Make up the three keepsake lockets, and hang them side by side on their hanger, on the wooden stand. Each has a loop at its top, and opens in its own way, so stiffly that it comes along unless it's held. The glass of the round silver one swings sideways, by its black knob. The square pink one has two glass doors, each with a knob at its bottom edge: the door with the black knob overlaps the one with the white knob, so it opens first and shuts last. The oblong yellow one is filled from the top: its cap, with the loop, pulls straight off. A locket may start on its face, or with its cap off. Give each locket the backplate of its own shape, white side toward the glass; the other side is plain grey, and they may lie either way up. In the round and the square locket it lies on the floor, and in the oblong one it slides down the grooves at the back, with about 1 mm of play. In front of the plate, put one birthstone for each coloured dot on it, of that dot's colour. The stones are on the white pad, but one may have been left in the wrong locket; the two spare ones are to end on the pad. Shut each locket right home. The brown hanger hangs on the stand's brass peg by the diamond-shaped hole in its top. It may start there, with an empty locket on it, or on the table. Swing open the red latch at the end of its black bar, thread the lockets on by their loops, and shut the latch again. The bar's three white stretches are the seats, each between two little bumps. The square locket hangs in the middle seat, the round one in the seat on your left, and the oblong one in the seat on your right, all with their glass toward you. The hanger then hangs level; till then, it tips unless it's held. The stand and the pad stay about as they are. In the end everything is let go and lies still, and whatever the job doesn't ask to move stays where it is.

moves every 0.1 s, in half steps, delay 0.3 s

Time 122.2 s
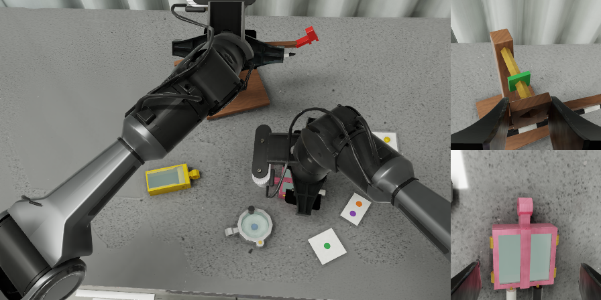C562 R524667324497598518521483596075 L500624366509561579600497492030

L495518512
L495514510
L498500504
L502494498
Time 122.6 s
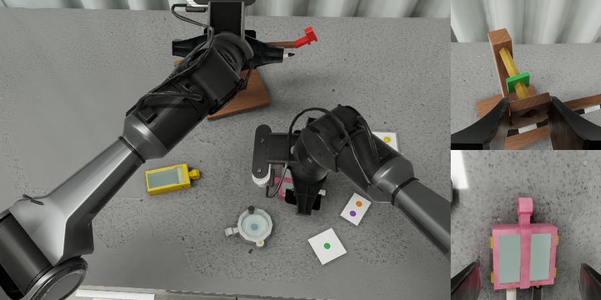C562 R524667324497598518521483596075 L499625367508562578600498492030

L504494496
L504494496
L502494496
L500496498
L500496498
L500496498
L500496498
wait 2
L502500498
L502504500
L504508500
L506512499
L506510499
L506510499
L506510499
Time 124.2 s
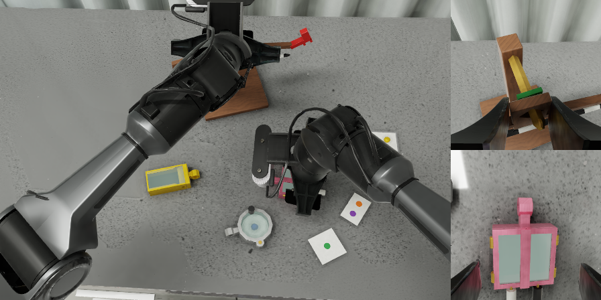C562 R524667324497598518521483596075 L498627369506562578600499493030

L506510499
L506510499
L506508499
L504506500
L502504500
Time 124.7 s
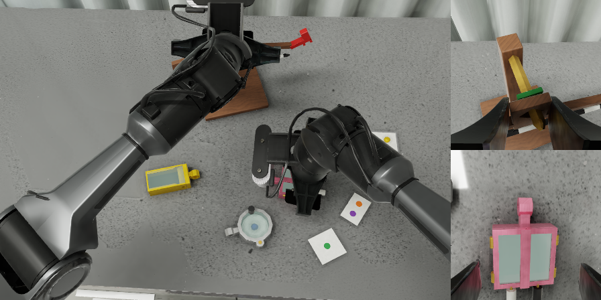C562 R524667324497598518521483596075 L498627369506562578600499493030

L500504500
L500504500
hold
hold
hold
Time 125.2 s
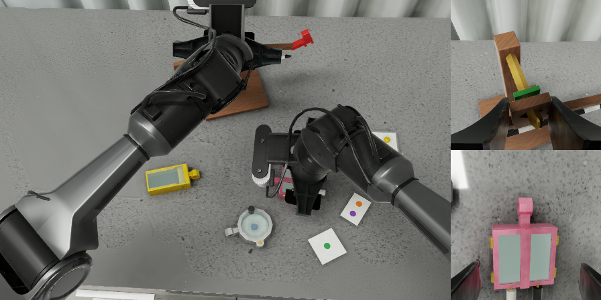C562 R524667324497598518521483596075 L499627369506562578600499493030

R506498501497500510460 L500502500500500502524
R512496501496498522460 L500502500500500502524
R528498504491498537460 L500502500500500502520
R539500507490496547478
